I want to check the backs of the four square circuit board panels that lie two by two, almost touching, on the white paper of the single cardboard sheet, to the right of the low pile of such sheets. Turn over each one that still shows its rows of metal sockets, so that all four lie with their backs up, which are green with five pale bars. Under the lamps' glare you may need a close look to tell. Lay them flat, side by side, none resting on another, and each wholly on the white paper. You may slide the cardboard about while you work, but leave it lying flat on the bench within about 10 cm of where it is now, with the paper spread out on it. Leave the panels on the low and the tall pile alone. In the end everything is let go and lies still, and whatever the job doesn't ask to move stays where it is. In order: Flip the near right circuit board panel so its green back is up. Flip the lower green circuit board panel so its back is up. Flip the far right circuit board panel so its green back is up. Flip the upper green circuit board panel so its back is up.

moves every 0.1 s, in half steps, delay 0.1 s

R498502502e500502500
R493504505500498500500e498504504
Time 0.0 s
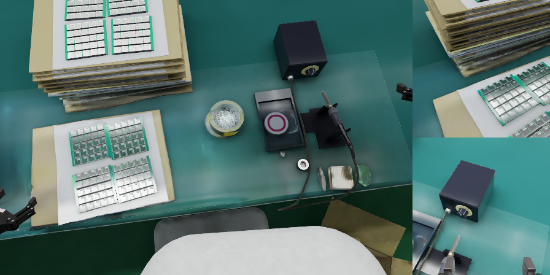C572 R606640329463558572588497547071e619642214 L392674274519559578597500476071e430638160

R485510510502496502500e495508507
R474516515503492504500e491514511
R463522518503490506500e488518517
R455524522503490506500e485522522
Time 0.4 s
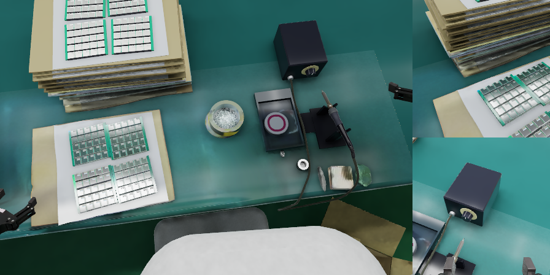C572 R602643331459557571586498550071e617643216 L392674274519559578597500476071e430638160

R442524527503486506500e482524528
R429526531505484507500e482526534
R415526534507480507500e477528537
R403526534507478507500e475528541
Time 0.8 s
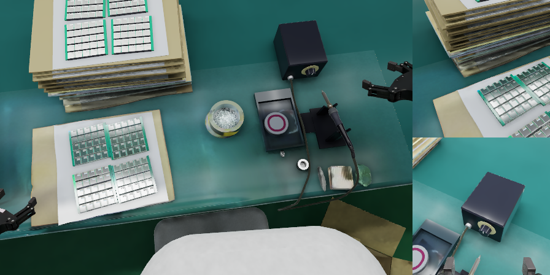C572 R590648337450553568581500559071e614648222 L392674274519559578597500476071e430638160

R391520534509474507500e474528549
R377516535511470507500e469528554
R361510531511468507500e466526558
R348502525513466506500e464522562
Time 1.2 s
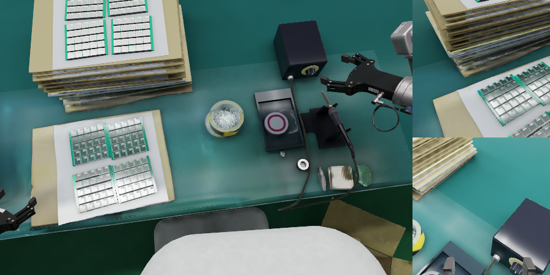C572 R567653343435547560568499573071e608653231 L392674274519559578597500476071e430638160

R336494519518462504500e461518568
R327488510520460503500e461514572
R321482499520458501500e458510575
R316478487522456499500e456504577
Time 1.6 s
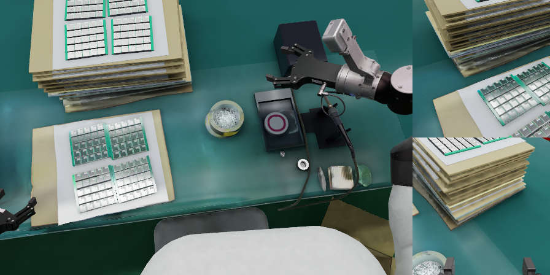C572 R534653346420539546546490588071e601657244 L392674274519559578597500476071e430638160

R314472472527454497500e454498579
R314472456529452494500e454490579
R318474440531450492500e453484581
R328476428534448490500e451478580
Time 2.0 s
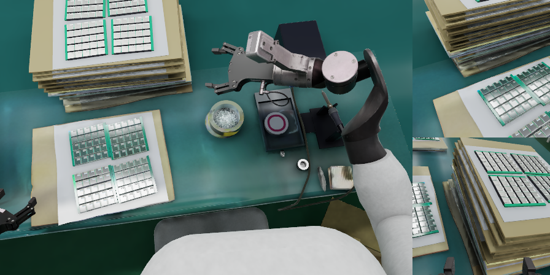C572 R497649339410536524514472595071e592656259 L392674274519559578597500476071e430638160

R341484415534448488500e452472579
R355494405536448486500e454464575
R372508399536450484500e455460571
R388520397538450483500e455454569
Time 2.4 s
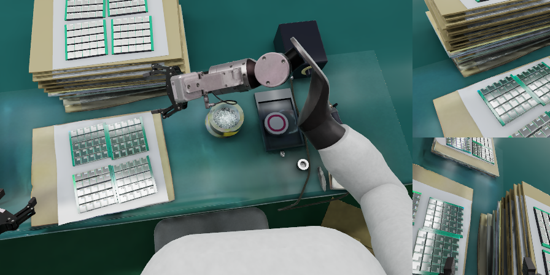C572 R466648321409541500478450584071e583650274 L392674274519559578597500476071e430638160

R408530400539450481500e455450565
R429542406539452479500e456446559
R448554415539454477500e459444553
R465564425540456475500e461442550
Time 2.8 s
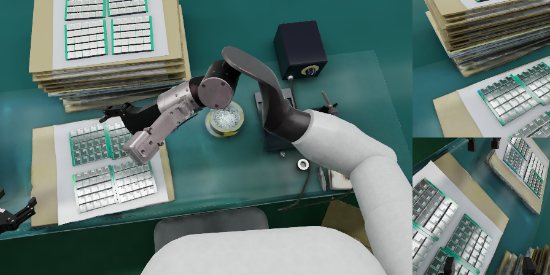C572 R449655301419556483445437554071e574641286 L392674274519559578597500476071e430638160

R484568439538460475500e462440544
R498570453535462476500e467442538
R510572469533464476500e470442532
R520572482534466474500e470444528
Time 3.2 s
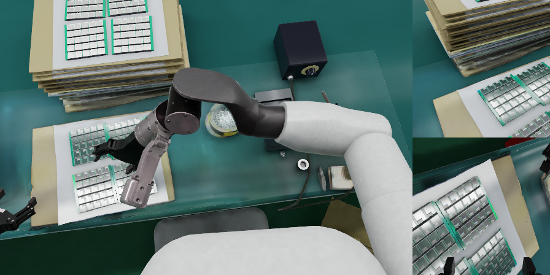C572 R447670289436574478423439519071e568629294 L392674274519559578597500476071e430638160

R527566493531470476500e473448523
R532560502527474477500e477452519
R535552511525478479500e480456516
R534544516521480480500e482460512
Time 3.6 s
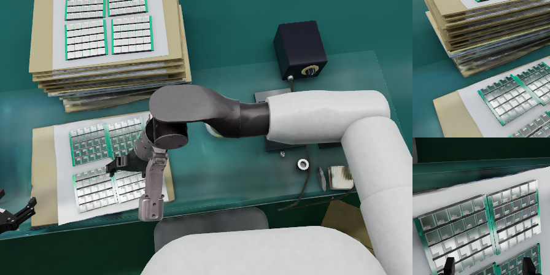C572 R453683288454587483413452491071e563620298 L392674274519559578597500476071e430638160

R530536516518484484500e485466510
R526528517516488488500e489474507
R519518512509490491500e491482505
R509510507505494495500e494488503
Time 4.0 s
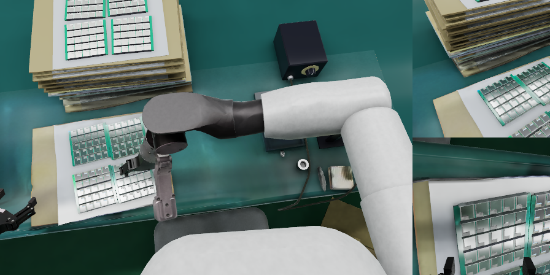C572 R459690291464593489410463477071e560614300 L392674274519559578597500476071e430638160

R503504504e496494501
hold
hold
hold
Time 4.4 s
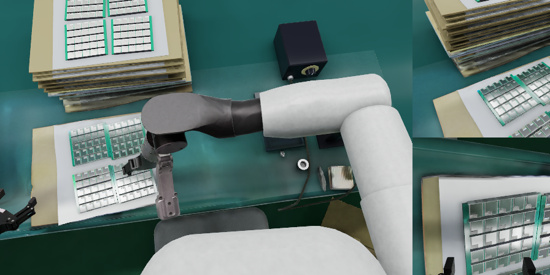C572 R460691292466594490410465475071e559613300 L392674274519559578597500476071e429637160

hold
L505502507498504502500e492496501
L523508523496512503500e465486506
L547518540491524507500e436472512
L573532546487536508500e410458523
L587544541483544510500e397446535
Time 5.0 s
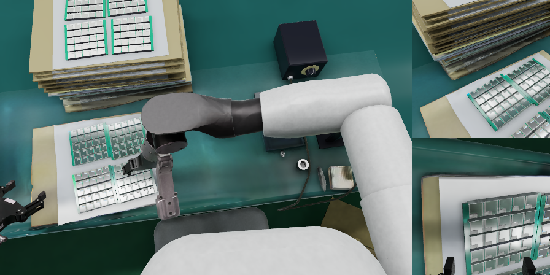C572 R460691292466594490410465475071e559613300 L398677280526563573594502465071e421634163

L595556526478546511500e395440547
L594562508476542511500e404438554
L584560493479538509500e420444554
L567550482481530508500e439454549
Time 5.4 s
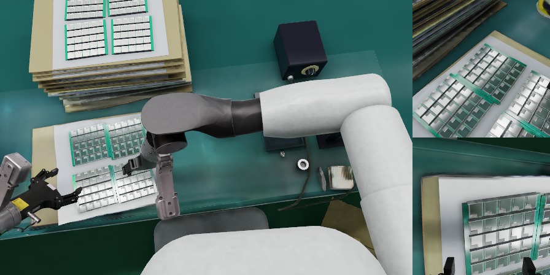C572 R460691292466594490410465474071e559613300 L416687285539574554579502439071e402623171

L540534485487518504500e463470534
L517516490494508501500e486488514
L504504497
hold
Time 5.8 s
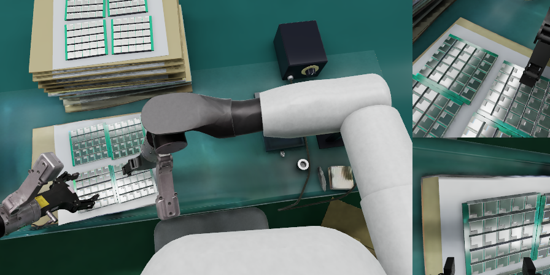C572 R460691292466594490410465474071e559613300 L423693283543579544572500431071e395618177

hold
hold
R500502500502500498493 L498502498500500500483
R500506500502500496493 L498504498500500500483
R500510500503500494495 L498506498500500500488
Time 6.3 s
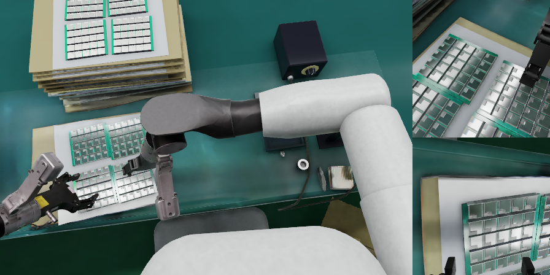C572 R460691291467594490410465474067e559612300 L423693283543579544572500431061e395618177

R500510500503500492500 L498506498
R500508500 L498504498
R500506500501500496493 L496504498500500500484
R502508500501502494493 L496504498500500500484
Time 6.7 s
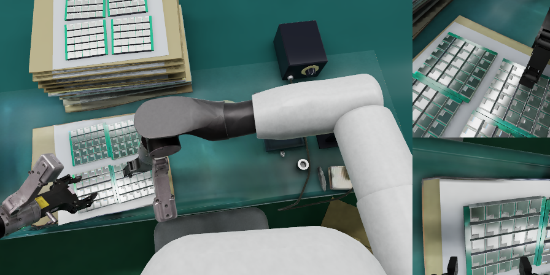C572 R460693291470595492409469474063e556612300 L423693282543579544572500430052e395618177

R502510498501500494495 L497506496500500500489
R500510498503500494500 L497506496
R502508500e486490500 L499504496
R500508498501500494493e486488500 L499504496500498500486
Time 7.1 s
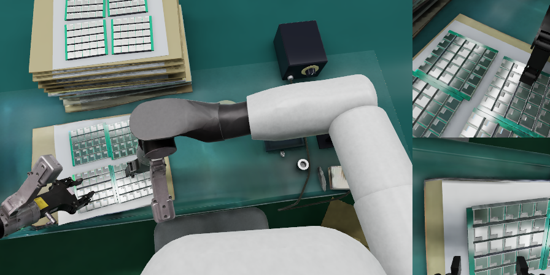C572 R460695291474596492408472474058e554612300 L422694282543579544572500430039e395618177

R502508502503500494493 L499504496500498500486
R500510500503500494495 L498504498500500500490
R502510500503500494500 L496504498
R500508500 L496504498
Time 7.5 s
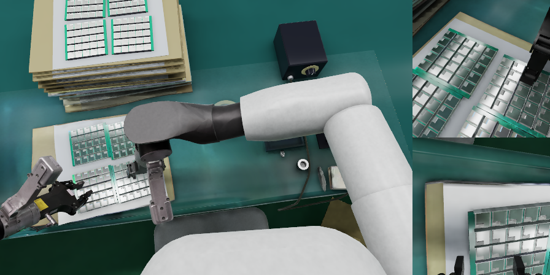C572 R460696291477597493407476473051e551611300 L422695282543579544572500431025e395618176

R500508500501500496495 L498504498500500500492
R502510500501500494495 L498506498500500500493
R502510496501500494500 L498508498500500500495
R502512496501500494500e482492498 L498506498
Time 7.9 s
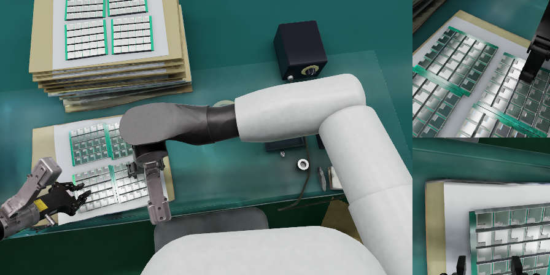C572 R460697291480598494406479473047e549611299 L421696281543579544572499431019e395618176

R500510498e486490498 L498504500
R499506504 L498504502
R500506502 L498508502
R500508500 L500508502
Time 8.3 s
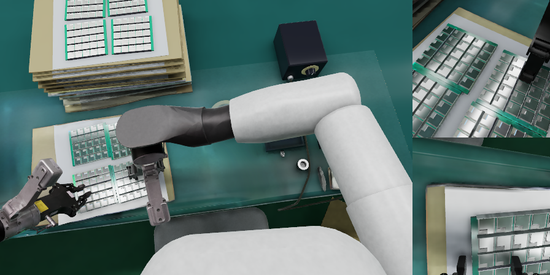C572 R460699291482598494406481473047e547610299 L421697281543579544572499431018e395618176

R500510500 L500508502
R500510500 L498506502
R500510498 L498508502
R500510498 L500508502
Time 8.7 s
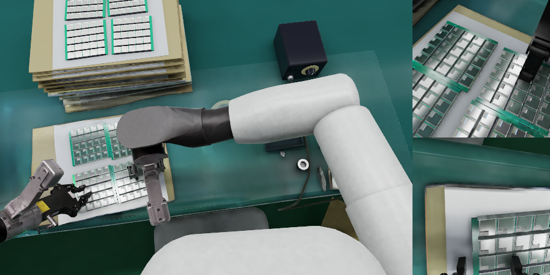C572 R460700291482598494406481473047e547611299 L421698281543579544572499431018e395618177

R500500500 L500500500
L500500500
hold
hold
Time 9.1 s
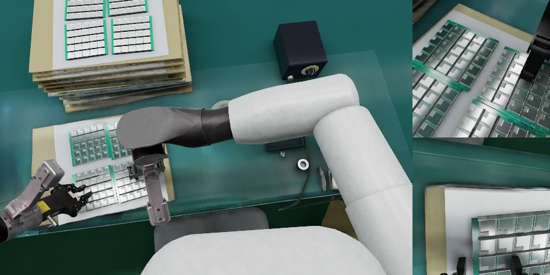C572 R460701291482598494406481473047e547611299 L421699281543579544572499431018e395618177

L500504500
L498508498
L498508498
L498508498
L498508498
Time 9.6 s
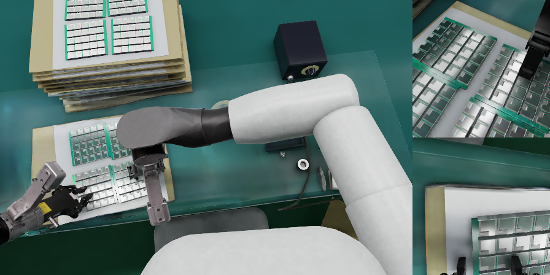C572 R460701291482598494406481473047e547611299 L421700280543579544572499430018e395618177

L496510498
L497512496
L497510496
L495510495
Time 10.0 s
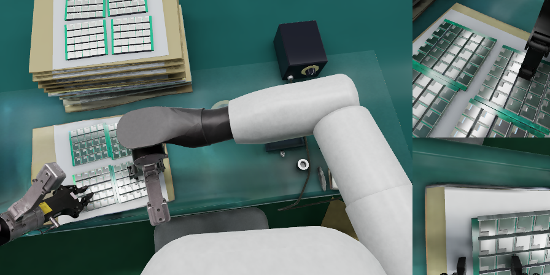C572 R460701291482598494406481473047e547611299 L421701281544578545571500430017e395618177

L495510495
L495510495
L495510495
L495510495
L495510493
L495510493
L497506496
L496504498
L496504498
L496506498
L496506498
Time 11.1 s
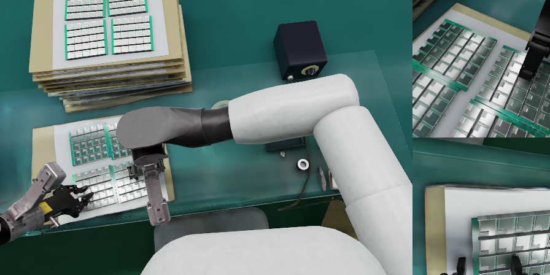C572 R460701291482598494406481473047e547611299 L422701281544578544572500430017e395619177

L496506498
L496506498
L496506498
L496506498
L496506498
R499498496 L497506496
R497496494 L497506496
R497496494 L496506498
R495498493 L496506498
R491498495 L496506498
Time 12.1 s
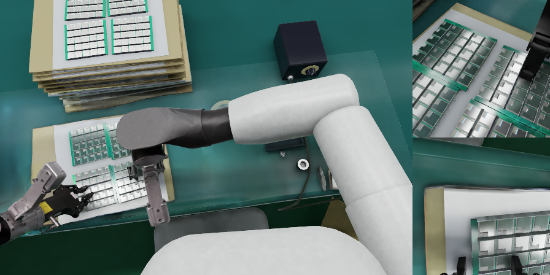C572 R460700290482598495406481473047e546611299 L422701281544578544572500430017e395619177

R491498495 L497506496
R491498495 L497506496
R491498495 L496506498
R489498495 L496506498
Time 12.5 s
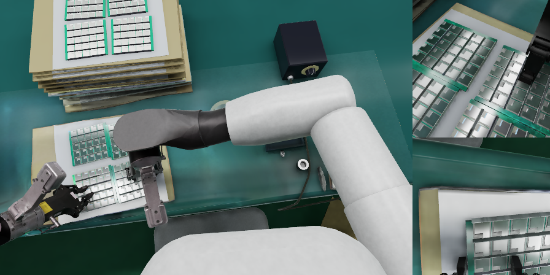C572 R459700290482598495406481473047e545611298 L422701281544578544572500430017e395619177

R489498495 L496506498
R489496495 L497506496
R487496494 L497506496
R500500500500500500500 L496506498
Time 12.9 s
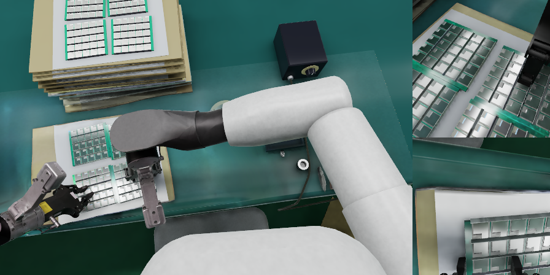C572 R458701290483598495405483473047e544611298 L422701281544578544572500430017e395619177

L496506498
L497506496
L497506496
L496506498
L496506498
R496500499 L497506496
R492500497 L497506496
R488500496 L496506498
R488496496 L496506498
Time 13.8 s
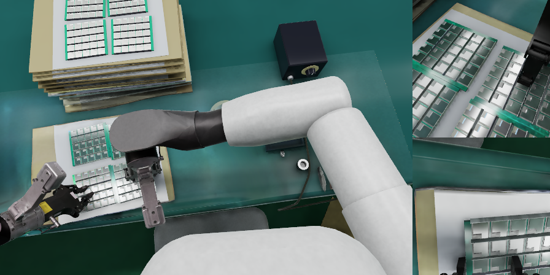C572 R458701290484599495405483473047e544611298 L421701281544578544572500430017e395619177

R490494497 L497506496
R490486497498500512500 L497506496
R492476497495500522500 L496506498
R490466497493500525500 L496506498
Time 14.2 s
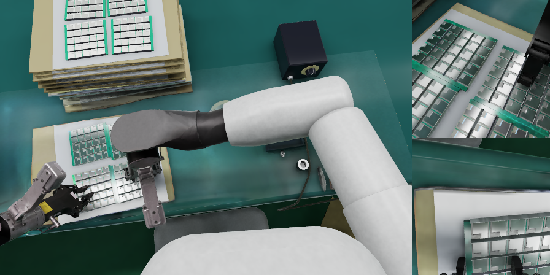C572 R458700290480598495406479473048e546611298 L421701281544578545572500430017e395619177

R488462496493498523500 L497506496
R488462496493498525500 L497506496
R486462496492500527500e552514505 L497506496
R487462494492500527500e552518501 L497506496
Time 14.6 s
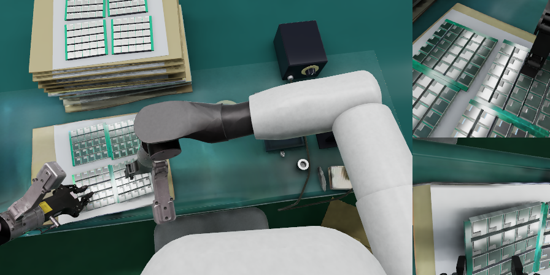C572 R458694290465593491410464474048e556611300 L421701281543578545572500430017e395619177

R487464490491500527500 L499506496
R485464490490500529500 L499506496
R485464490490498529500 L499506496
R483464490490498529500 L499506496
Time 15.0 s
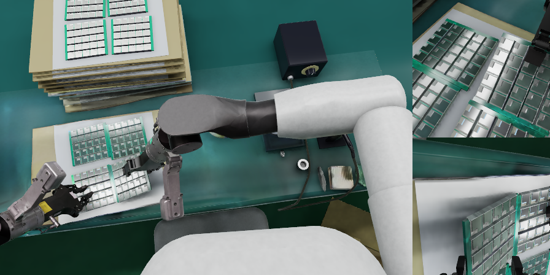C572 R457688290449585486418447476048e567614300 L421701281543578545572500430017e395619177

R481464490490500529500 L499506496
R481466488490500531500 L499506496
R482468486490498531500 L499506494
R482472486488498529500 L501506494
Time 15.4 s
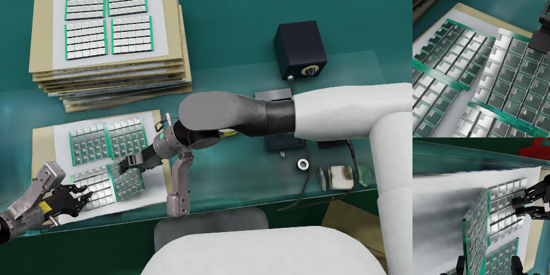C572 R454682290433572482431431480048e575617299 L421701281543578545572500431017e395619177

R482476486488500529500 L501506494
R482482486491500527500 L501506494
R482490486491500525500 L501506494
R480498485491498521500 L501506494
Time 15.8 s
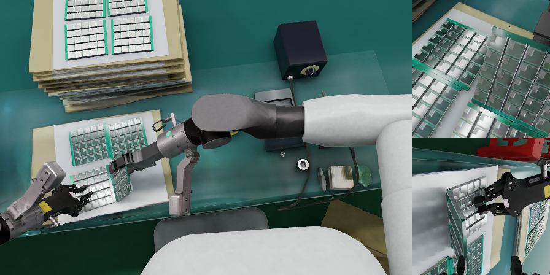C572 R449675288419554478448416484046e579621296 L421701281543578545572500431017e395619177

R481506488492500517500 L501506494
R488512496497500508492 L501506494
R502524500500500500492 L501506494
R507526505503500494488 L501506494
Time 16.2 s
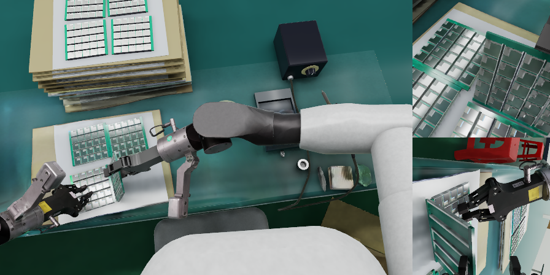C572 R446676286414545475457411487042e579626294 L421701281543578545572500431017e395619177

R512528504501500490492 L501506494
R513526506504500486489 L501506494
R513526506504500486493 L501506494
R511524505504500488490 L501506494
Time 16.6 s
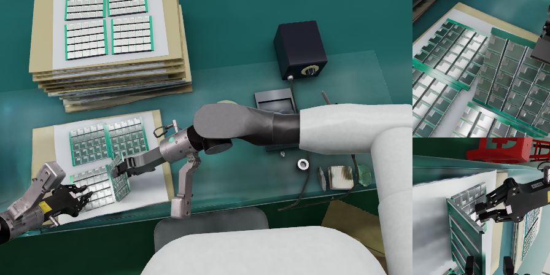C572 R449681287417551476451414486029e579626295 L421701281543578545572500431017e395619177

R510524503504500488493 L501506494
R509526505506500487489 L501506494
R509526505506500487492 L501506494
R509524505503500490494 L501506494
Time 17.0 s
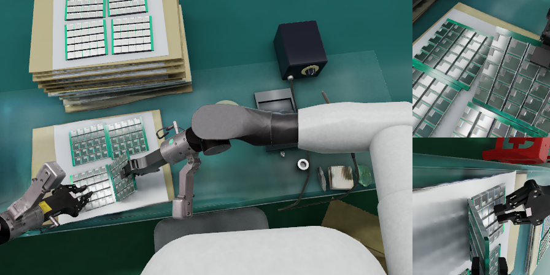C572 R451686287422558477444419484017e578625295 L421701281543578545572500431017e395619177

R511524505 L501506494
R507516505500500498486 L501506494
R504508502500500498487 L501506494
R502504502500500500495 L501506494
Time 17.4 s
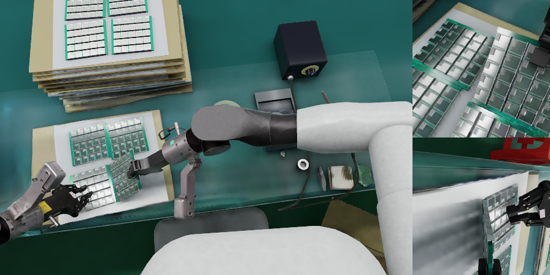C572 R452689288423560478442420483005e578625295 L421701281543578545572500431017e395619177

L501506494
R502504502 L501506494
R504504502 L501506494
R508476503 L501506494
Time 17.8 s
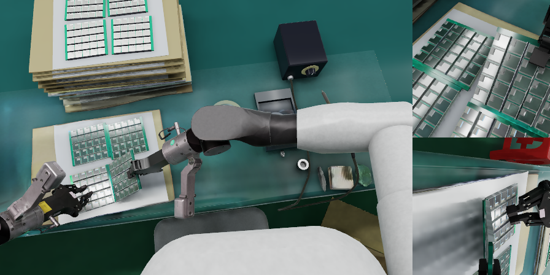C572 R452689288423560478442420483005e578625295 L421701281543578545572500431017e395619177

R512448504 L501506494
R507414507 L501506494
R505400509 L501506494
R501432508 L501506494
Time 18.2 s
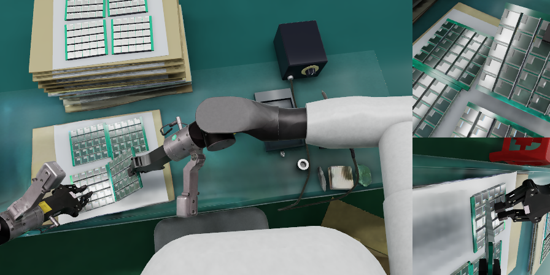C572 R454679288424561477441421484005e581621296 L421701281543578545572500431017e395619177

R497472506 L501506494
L501506494
L501506494
L501506494
L501506494
L501506494
L501506494
R500498502467528490496 L500500498
R500498500432556479496 L500496502
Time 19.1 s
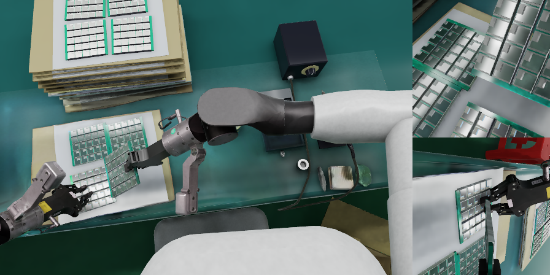C572 R454673289424561478440421490005e582618297 L421701281543578545572500431017e395618177

R500502498420564478496 L500488500
R500504498420564478496 L500480500
R500502498420564478496 L502474502
R500500498422564478496 L502472500
